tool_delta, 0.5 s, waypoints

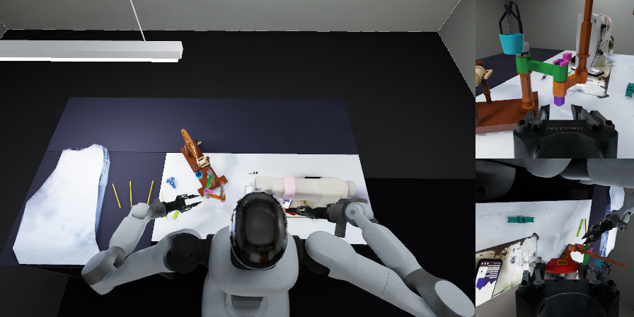R 234 1149 386, -74 62 25, -65 -76 -5, 54. L -209 1325 515, 87 30 39, 40 1 -92, 37. Camera 1427, 0 87 50, 100 0 0

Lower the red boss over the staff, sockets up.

R488587549490523548459 L500500500500500500501
